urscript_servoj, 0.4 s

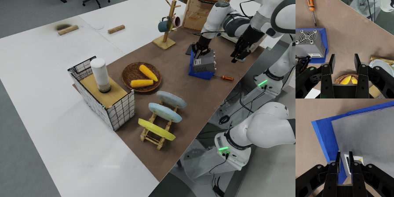R joints 16 33 32 -85 -18 113 124, 517 95 117, 1 1 -100, -95 -30 -2, 20. L joints -6 -42 -18 -133 -12 92 134, 297 210 306, 4 1 -100, -48 88 -1, 45. Camera 254 958 743, 34 -44 -83, -72 -69 8
servoj([0.2712, 0.5795, 0.5670, -1.4784, -0.3154, 1.9680, 2.1687]) # right
rq_move(197) # right
servoj([-0.1020, -0.7414, -0.3122, -2.3184, -0.2058, 1.6128, 2.3407]) # left
rq_move(124) # left

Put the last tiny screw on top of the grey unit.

servoj([0.2802, 0.5714, 0.5596, -1.4756, -0.3123, 1.9581, 2.1687]) # right
rq_move(198) # right
